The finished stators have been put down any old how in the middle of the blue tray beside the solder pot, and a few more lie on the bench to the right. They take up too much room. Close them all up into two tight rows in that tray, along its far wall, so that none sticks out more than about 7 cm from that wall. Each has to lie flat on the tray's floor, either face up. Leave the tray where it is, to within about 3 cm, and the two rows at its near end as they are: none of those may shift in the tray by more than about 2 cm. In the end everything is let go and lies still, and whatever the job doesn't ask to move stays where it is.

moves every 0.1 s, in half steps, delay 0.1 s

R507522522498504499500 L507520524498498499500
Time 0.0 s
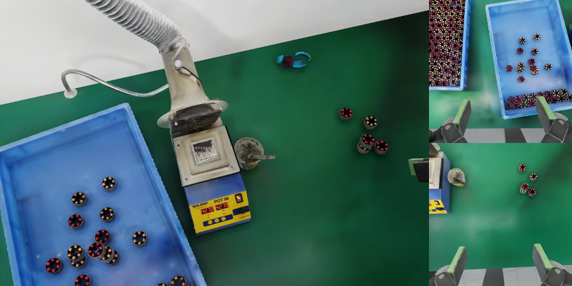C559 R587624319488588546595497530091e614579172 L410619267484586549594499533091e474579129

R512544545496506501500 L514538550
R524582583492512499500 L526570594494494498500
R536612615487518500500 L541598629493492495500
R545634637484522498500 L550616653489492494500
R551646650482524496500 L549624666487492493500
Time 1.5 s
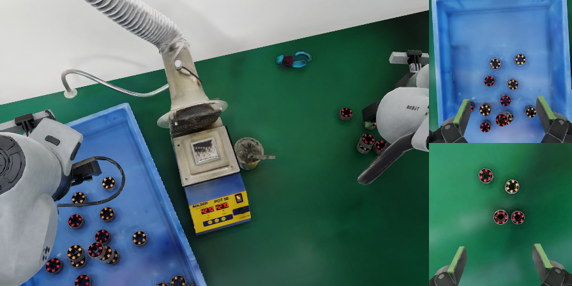C559 R603685375500597526600500499091e597558260 L429668326483592534590501543091e452553201

R516538567 L495492526
R512512543 L495486515
R508496524 L497486509
R505490515 L497490508
R504490508 L497490508
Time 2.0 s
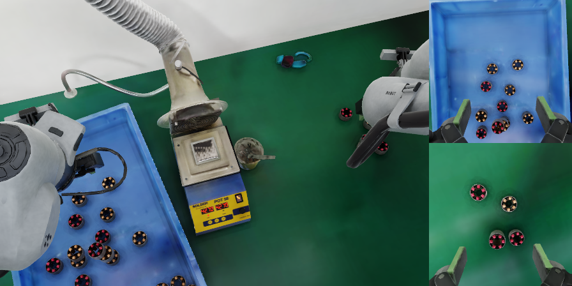C559 R605692385502597524600498497091e595565274 L429669329484593534590500543091e450555206

R503494503 L498492506
L498492506
L499492504
L499492504
L499494504
L497494503
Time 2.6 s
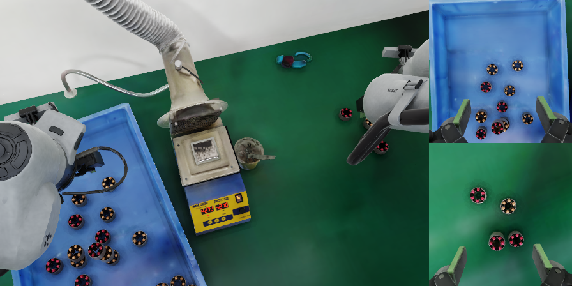C559 R606692385502597525600499496091e595565274 L429668330483592534590500544091e450555206

L497494503
L497494503
L499494504
L499494504
L499494504
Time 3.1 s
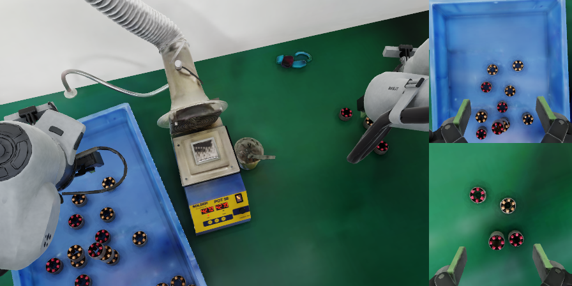C559 R606691385502597524600499495091e595565274 L429668330483592535590500544091e450555206

L499494504
L499494504
L499494504
hold
hold
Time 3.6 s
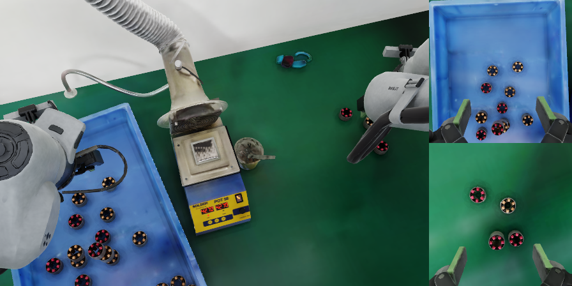C559 R606691385502597524600499495091e595565274 L429668330483592535590500544091e450555206

hold
hold
R493526495496488501470 L504518482496498499470
R488554492491478501470 L507536469493494495470
R486578486489474500472 L514572437486488493472
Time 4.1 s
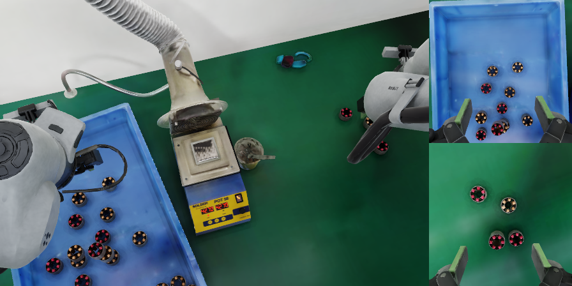C559 R605692385501597523600499498083e595565274 L429668330483592535590500544083e450555206

R488592485487476500483 L520602414479484488482
R495588485492484499494 L524620396475482487492
R499580485496490499500 L527626389474480484500
R503570491 L525614399478482486500
R505564493 L523598411481482487500
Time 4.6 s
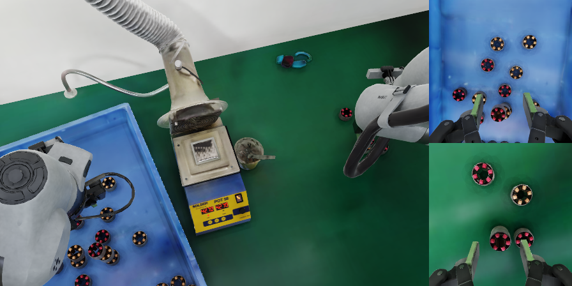C559 R604706380498599515600500510061e596569280 L432685316486597522585500553060e449555208

R503540499 L522578433486488491500
R501520504 L521566448494492494500
R499506508506500500500 L520558462497496497500
R499498508506500500500 L518558468
R499498508506502500500 L514556473
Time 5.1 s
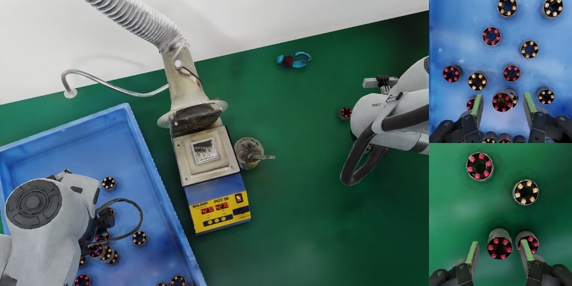C559 R604712379498599515599500511061e596572284 L436700305489598514581501558060e446557213

R500500506 L512556477
R500500506 L509538486
R500500506 L506520494
R500500506 L503506497
R500500506
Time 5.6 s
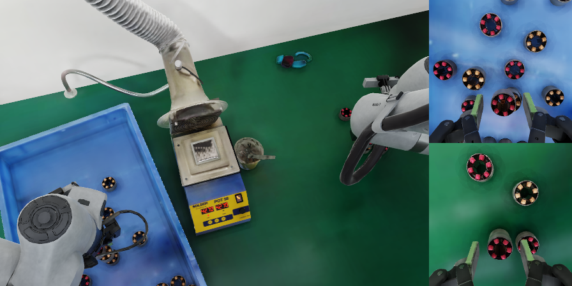C559 R604712379498599515599500510061e596572284 L437706303490599513581501559060e444559217

hold
hold
R501504496
R501502496
hold
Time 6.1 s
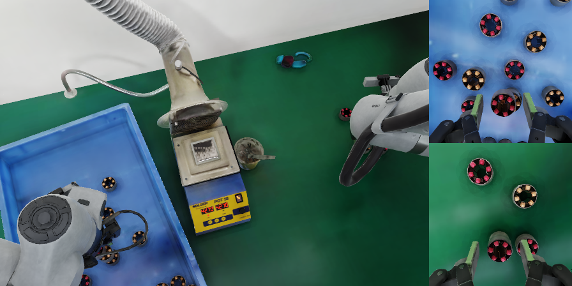C559 R604712380498598517600500510061e596572284 L437706303489599514581501559060e444559217

hold
hold
hold
R498500499500500500460 L501498498501500498460
R498500499500500500460 L501498498501500498460
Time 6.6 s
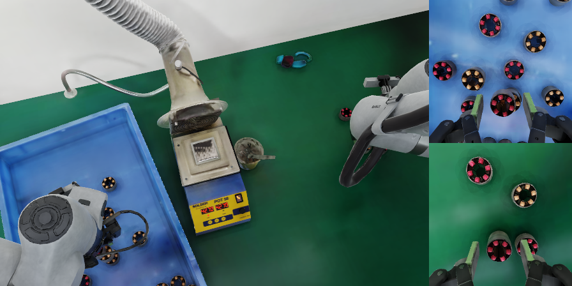C559 R604712380499598517600500510060e596572284 L437706303489598514581501558058e444559217

R498500499500500500460 L501498498500500500460
R500500500500500500460 L499500496500500500460
R500500500500500500463 L499500496500500500462
R500500500500500500466 L499500496500500500466
R500500500500500500466 L501500496500502500466
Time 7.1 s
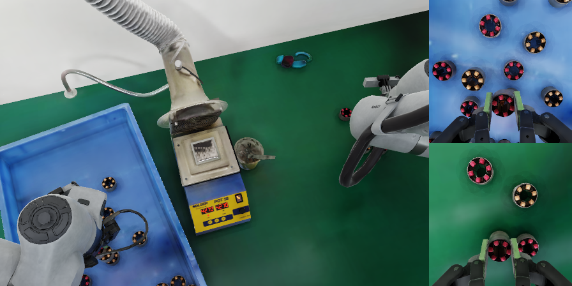C559 R604712380498598517599500510034e596572283 L437706303490598514581500559034e444558217

R500500500500500500466 L501500496500502500466
L501500496
L501500496
L501500496
L501500496
R500468500 L495478502
R500436500 L488454509
R479382488500494500490 L450454546500492500490
R459336473498488499490 L412458579497484501490
R409350440496482499490 L377478613496476501490
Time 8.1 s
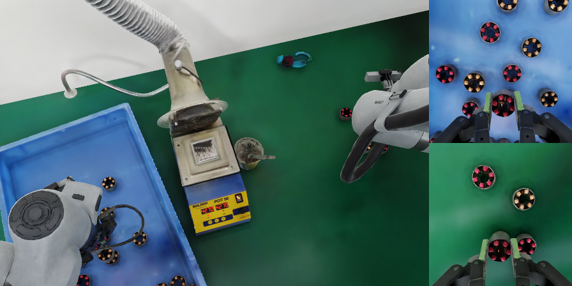C559 R602706381498598519599500511034e596569280 L434702306490598515580499560034e444558216

R368382411494480498490 L360498637496472501490
R339424386494480498490 L355528650494472498490
R327452377495480496490 L358550655493472495490
R328462380495480496490 L359564658493470495490
R335460384496480494490 L358568660493468495490
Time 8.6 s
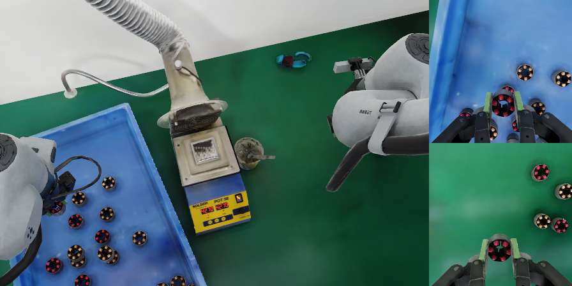C559 R575688369494598518597501524034e593559262 L410697327486598515570500571034e437565226

R341456391498482495490 L365564654495470496490
R345454394498482495490 L373560648495470496490
R344456396498482495490 L403574618495476496490
R343460398498482495490 L429588592495482496490
R344466400498482495490 L455590560495488496490
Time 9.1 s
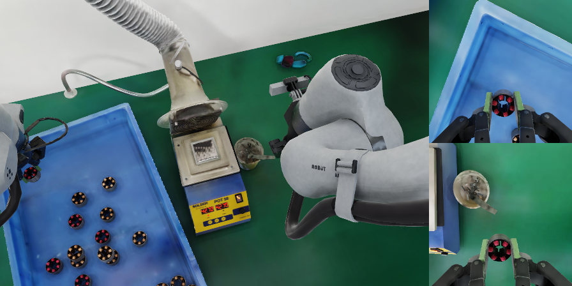C559 R537682349491598517592502538034e588556251 L387706351485598512559499581034e426583244

R344472400498482493490 L471584541494492498490
R353478393498482493490 L480570527494492498490
R359480384498482493490 L483556519496494499490
R366484376500482494490 L486538514496494499490
R372486372500482494490 L487528508496494499490
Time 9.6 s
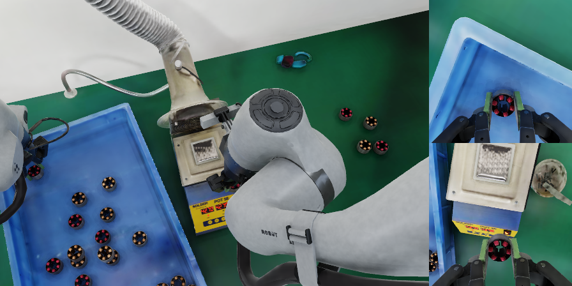C559 R509680330489598515587503549034e584555247 L385716355485598511558499581034e423593250

R368504383501482492490 L487520506496494499490
R362524398501482492490 L489518502496494499490
R359558420501482492490 L491518501496494499490
R357592436500484494490 L491520501496494499490
R374626460500486494490 L491520501496494499490
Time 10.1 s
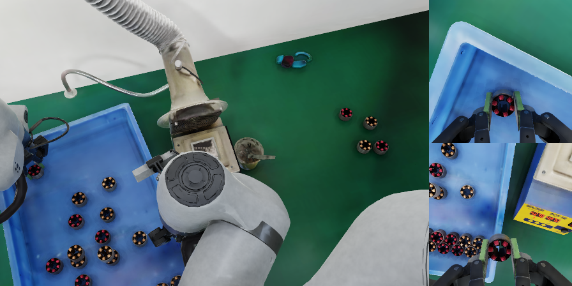C559 R484682306488598514580501560034e577557247 L384716356485598511558499581034e423594251

R390648476499488496490 L491520501496494499490
R424652494499492497490 L491520501496494499490
R448648509 L489520500496494499490
R470616519 L492518499496494499490
R480586520505502498490 L494514500
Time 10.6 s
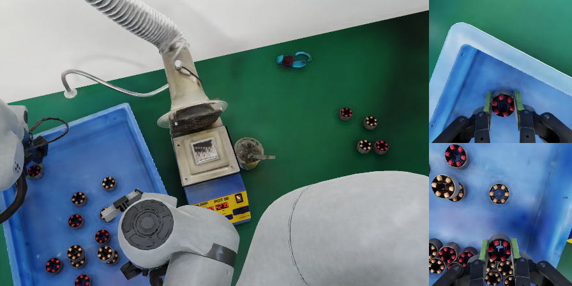C559 R469707299487599511575502566034e560568260 L384717356485598511558500582034e423594251

R483558519508502496490 L496514499
R485542518508500496490 L499514497
R488524517508500496490 L499514497
R492514516507500498490 L499514496
R494508517507500498490 L499514496
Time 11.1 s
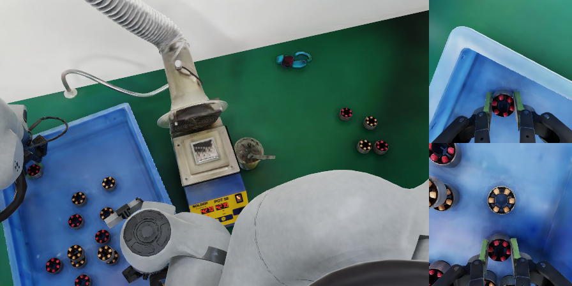C559 R467717299488599511576502565034e554575264 L383717357485598511557500582034e423595251

R497506516507500498490 L499514496
R497506514506500496490 L499514496
R497506514506500496490 L499514496
R497506514506500496490 L499514496
R497506514506500496490 L499514496
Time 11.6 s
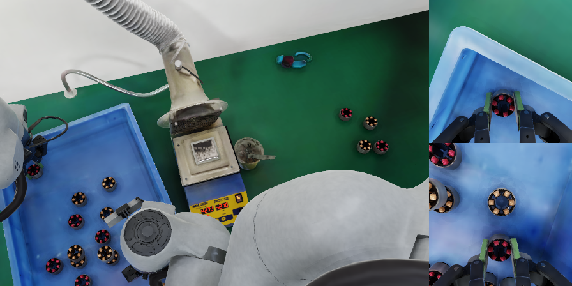C559 R467717300487599511576503565034e554575264 L383717357485598510557500582034e423595252

R497506514506500496490 L499514496
R498506512506500496490 L499514496
R499506510506500496490 L499514496
R500506506 L499514496
R502506505 L499514496
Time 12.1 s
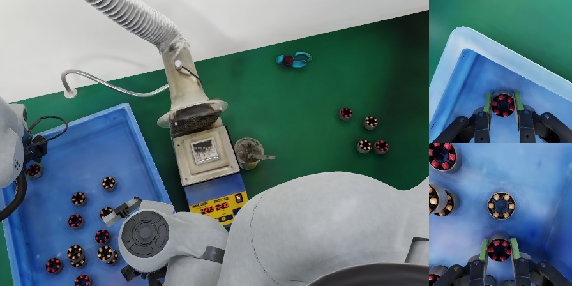C559 R467717300488598513576501566034e553575264 L383717357485598510556500583034e423595252

R502506505 L499514496
R504506506 L499514496
R504506506 L499514496
R505506504 L499514496
R505506504 L499514496
R505506504 L499514496
R505506504 L499514496
R505506504 L499514496
R506506502 L499514496
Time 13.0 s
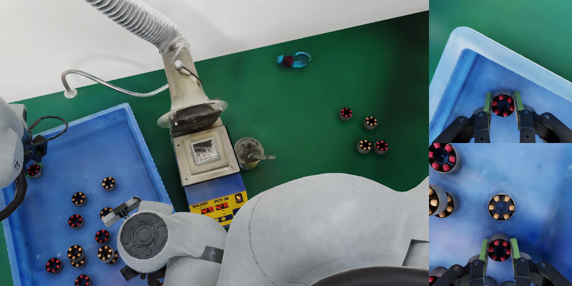C559 R466717301488598513575500566034e552575263 L383717357485598510556500583034e423595252

R506506502 L499514496
R504504501 L499514496
R504504501 L499514496
R504504501 L499514496
R503500499500500500514 L499504497498500499516
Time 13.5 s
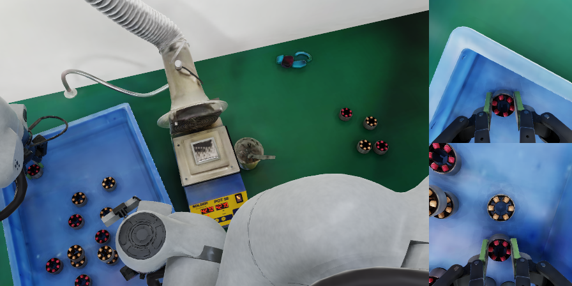C559 R466717301488598514576500566034e552575263 L383717357485598510556500583034e423595252

R501498498499500502512 L500496500500500500516
R503472499499500502512 L520490486502500505516
R502444501499500502506 L542484470506500508510
R506400502 L556480462510500514491
R511360500 L562476450511502517490
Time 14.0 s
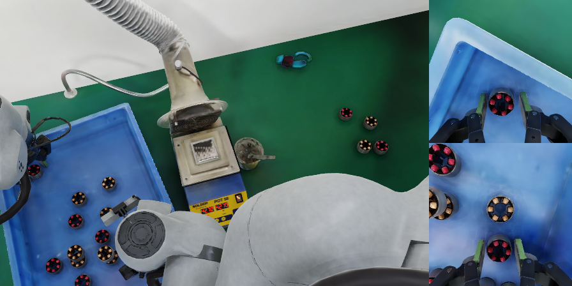C559 R466716302489598514576499565046e554574263 L386718357484598510555500583049e425595252

R543332509497502501515 L548474460509478518470
R574320518497504501515 L535472472507454515479
R620338532497506501512 L500476487507460511480
R655362540498508499500 L473480497506476508491
R677396552498508499500 L446484498503486510500
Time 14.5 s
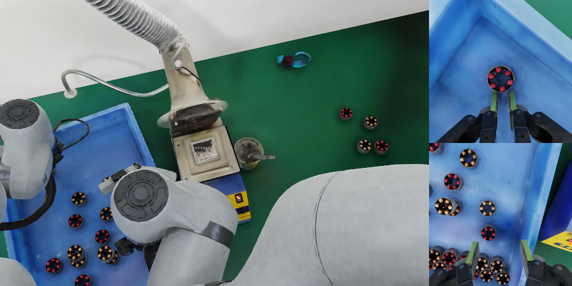C559 R472690309489598515579500561061e566564256 L393718355475596511540500592018e434591253

R685420559498508499500 L426484499503488510500
R679450576499508502500 L423488507502490511500
R671468593499510502500 L429492515504492512500
R662484604499510502500 L435496522504496512500
R652492609499510504500 L438496525504500512500
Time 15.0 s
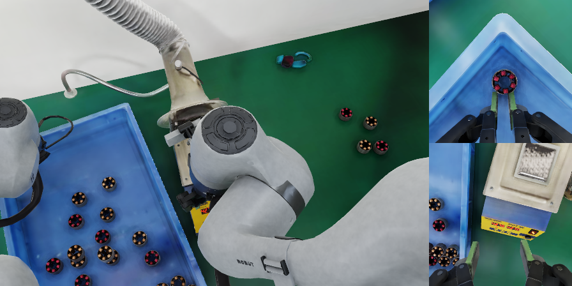C559 R502679327491598516584499554061e582556248 L382717355469595510533500595018e434593254

R645496613499508504500 L457496521503502510500
R639500615499508504500 L471496515502502507500
R634504618501508504500 L504484506
R629510622500508506500 L529472496
R629518620500508506500 L562448475
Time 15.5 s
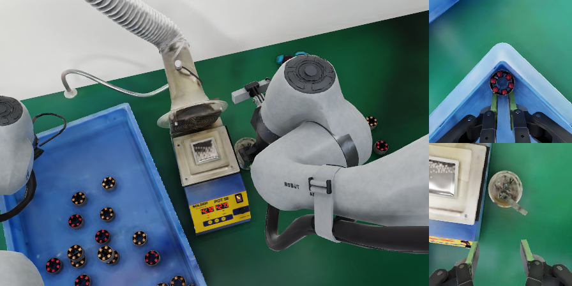C559 R532680350494599516588498547061e587556253 L377717357466593511532500595018e433595255

R634524620500508506500 L589426453
R636526618500508506500 L614408411499502504540
R638528619500510506500 L628400373499502504540
R637528621502510505500 L638418343495514496540
R637528621502510505500 L645440324493528489530
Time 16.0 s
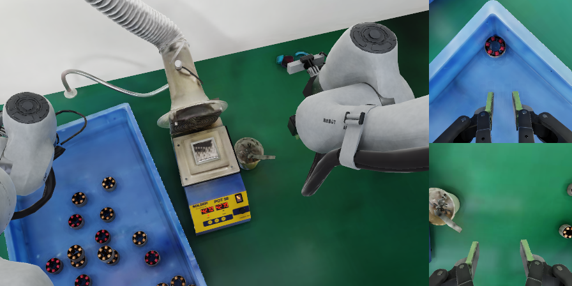C559 R560684371496599515592498539061e589560264 L393708353464593511532501595035e441585250

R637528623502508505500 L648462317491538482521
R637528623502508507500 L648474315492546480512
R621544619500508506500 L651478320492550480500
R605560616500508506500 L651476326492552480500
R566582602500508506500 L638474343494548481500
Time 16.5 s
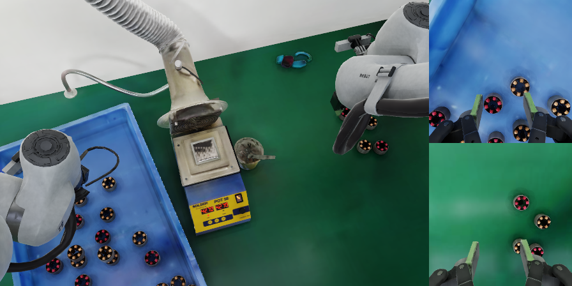C559 R591691393498599517595497530061e593570280 L421706324477597510553504585061e447567232

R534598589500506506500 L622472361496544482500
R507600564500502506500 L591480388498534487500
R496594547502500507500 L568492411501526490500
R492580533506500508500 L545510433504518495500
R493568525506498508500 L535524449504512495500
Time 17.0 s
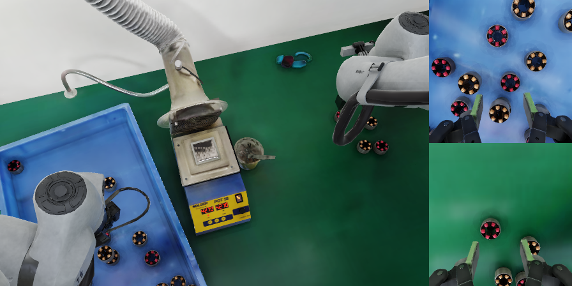C559 R596708401499599514596497527061e594581293 L437706308486599509566503575061e449560222

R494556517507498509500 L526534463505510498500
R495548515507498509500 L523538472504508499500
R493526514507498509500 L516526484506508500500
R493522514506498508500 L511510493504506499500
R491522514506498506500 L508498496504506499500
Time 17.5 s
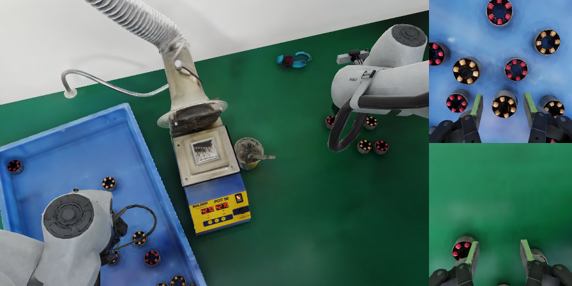C559 R596715403499599514596497527061e594586296 L440712302487599509568502573061e449561223

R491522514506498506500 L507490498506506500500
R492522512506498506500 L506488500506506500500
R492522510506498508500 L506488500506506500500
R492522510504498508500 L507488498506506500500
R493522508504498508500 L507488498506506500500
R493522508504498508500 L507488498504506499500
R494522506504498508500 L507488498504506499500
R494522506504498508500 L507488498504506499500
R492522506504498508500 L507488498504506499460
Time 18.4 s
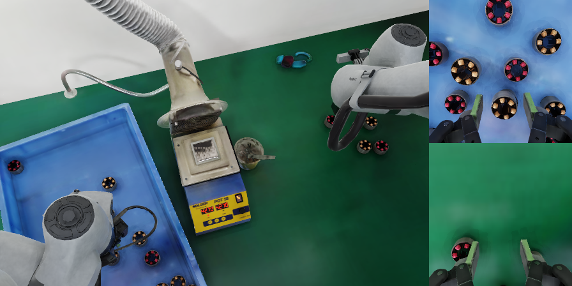C559 R596715404499599515596497527061e594586297 L440713302487599509568502573061e449561224

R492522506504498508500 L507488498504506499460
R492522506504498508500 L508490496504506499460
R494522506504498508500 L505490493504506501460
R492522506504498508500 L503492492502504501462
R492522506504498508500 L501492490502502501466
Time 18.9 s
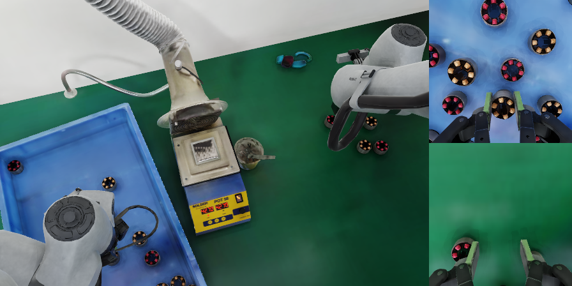C559 R596715404499599515596497527061e594586297 L441713303487599511569501572034e449561224

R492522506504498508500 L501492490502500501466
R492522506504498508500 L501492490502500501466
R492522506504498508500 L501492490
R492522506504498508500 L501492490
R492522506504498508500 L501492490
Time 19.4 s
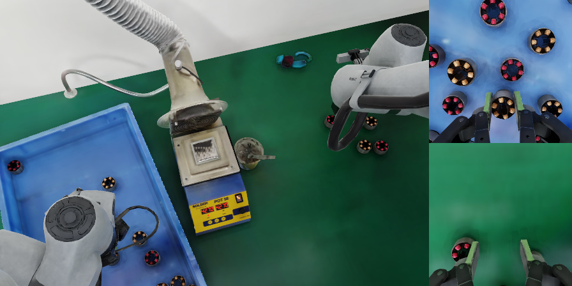C559 R596715404499599515596497527061e594586297 L441713303487599511570501572034e449561224

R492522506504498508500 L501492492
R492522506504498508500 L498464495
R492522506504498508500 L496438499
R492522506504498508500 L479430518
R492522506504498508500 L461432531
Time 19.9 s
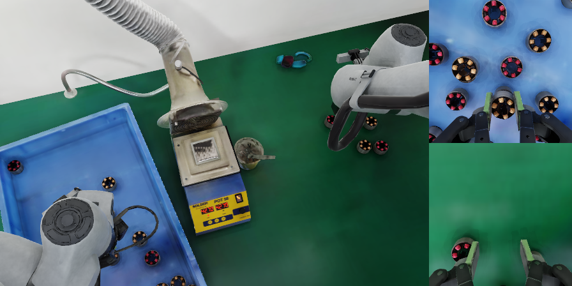C559 R596715404499599515596497527061e594586297 L441708303487598513569500572034e449560221

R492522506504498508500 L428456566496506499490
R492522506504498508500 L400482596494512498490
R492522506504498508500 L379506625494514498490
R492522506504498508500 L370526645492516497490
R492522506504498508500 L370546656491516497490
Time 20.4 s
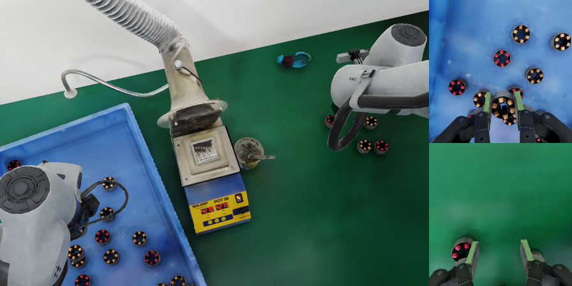C559 R596715404499599515596497527061e594586297 L422697317486598516572499569034e445561220

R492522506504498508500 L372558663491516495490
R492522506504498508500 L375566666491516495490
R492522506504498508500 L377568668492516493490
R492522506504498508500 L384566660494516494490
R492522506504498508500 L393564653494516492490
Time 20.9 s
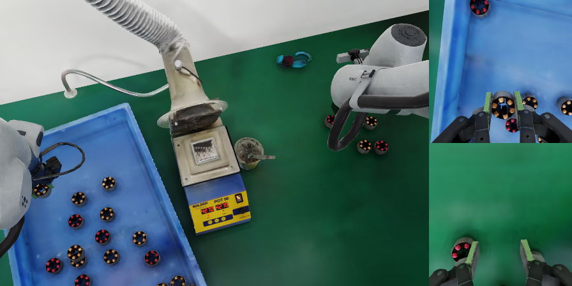C559 R596715404499599515596497527061e594586297 L398700339485598515577502564034e436572236

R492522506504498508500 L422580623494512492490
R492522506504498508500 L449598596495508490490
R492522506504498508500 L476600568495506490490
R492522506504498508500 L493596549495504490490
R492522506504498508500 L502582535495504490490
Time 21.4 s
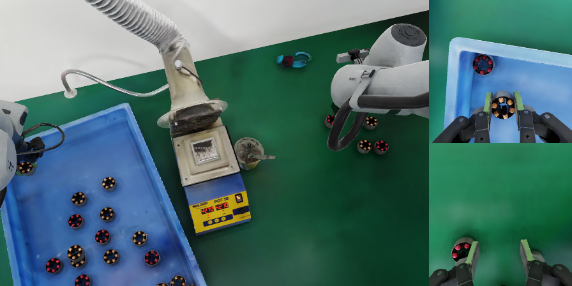C559 R596715404499599515596497527061e594586297 L384709355485598515580503560034e427587248

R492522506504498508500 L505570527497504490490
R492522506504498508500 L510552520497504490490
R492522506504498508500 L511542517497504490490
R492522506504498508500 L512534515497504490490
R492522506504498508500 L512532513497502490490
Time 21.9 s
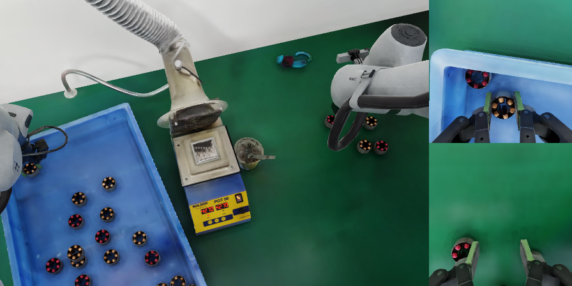C559 R596715404499599515596497527061e594586297 L382715357486598515580503560034e426593252

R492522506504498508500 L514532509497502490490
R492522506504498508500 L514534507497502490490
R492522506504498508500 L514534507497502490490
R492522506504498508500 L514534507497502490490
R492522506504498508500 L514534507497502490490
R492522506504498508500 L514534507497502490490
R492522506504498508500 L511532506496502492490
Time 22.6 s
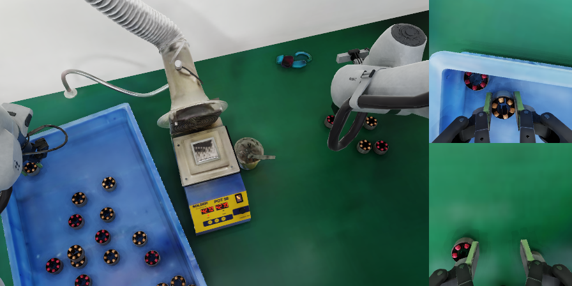C559 R596715404499599515596497527061e594586297 L383716358487598515580502560034e426594252

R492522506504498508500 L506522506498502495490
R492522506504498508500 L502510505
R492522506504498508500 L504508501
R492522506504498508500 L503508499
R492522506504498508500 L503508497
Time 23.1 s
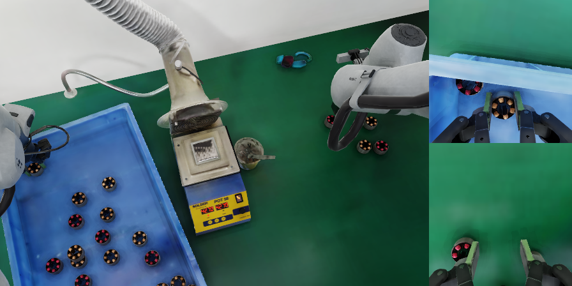C559 R596715404499599515596497527061e594586297 L384718359489598514581500559034e425596253

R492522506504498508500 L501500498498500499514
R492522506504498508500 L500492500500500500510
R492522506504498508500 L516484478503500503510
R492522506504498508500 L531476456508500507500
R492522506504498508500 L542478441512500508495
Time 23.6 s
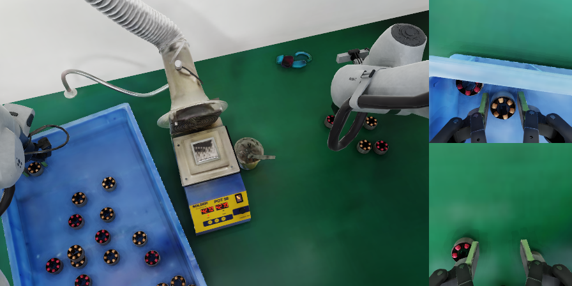C559 R596715404499599515596497527061e594586297 L384718359489598515581500559044e425596253

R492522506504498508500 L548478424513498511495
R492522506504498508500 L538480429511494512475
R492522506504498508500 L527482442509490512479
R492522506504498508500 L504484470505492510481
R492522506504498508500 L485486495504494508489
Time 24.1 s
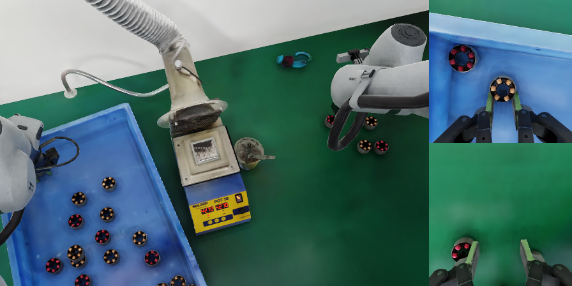C559 R596715404499599515596497527061e594586297 L390718354486596522580498560029e429590251

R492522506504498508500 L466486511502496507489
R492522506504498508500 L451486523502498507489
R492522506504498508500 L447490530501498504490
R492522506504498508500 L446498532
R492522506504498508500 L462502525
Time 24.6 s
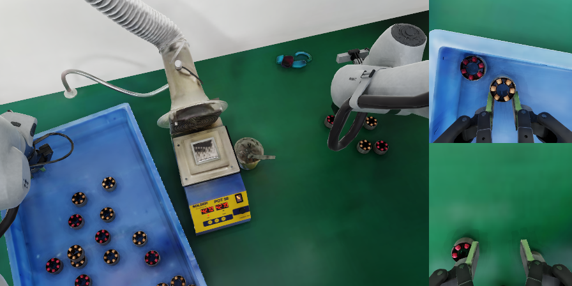C559 R596715404499599515596497527061e594586297 L384716356483596523579499562029e429590251

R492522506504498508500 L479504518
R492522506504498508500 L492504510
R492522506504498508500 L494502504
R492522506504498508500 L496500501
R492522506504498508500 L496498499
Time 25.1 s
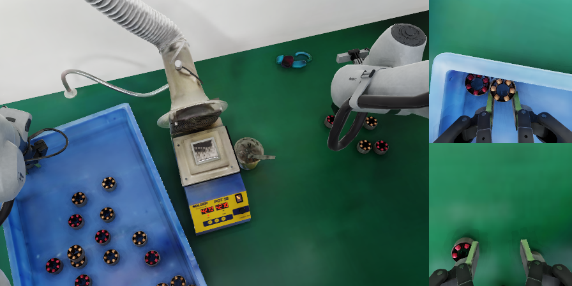C559 R596715404499599515596497527061e594586297 L381717359483596523579499562029e427593252

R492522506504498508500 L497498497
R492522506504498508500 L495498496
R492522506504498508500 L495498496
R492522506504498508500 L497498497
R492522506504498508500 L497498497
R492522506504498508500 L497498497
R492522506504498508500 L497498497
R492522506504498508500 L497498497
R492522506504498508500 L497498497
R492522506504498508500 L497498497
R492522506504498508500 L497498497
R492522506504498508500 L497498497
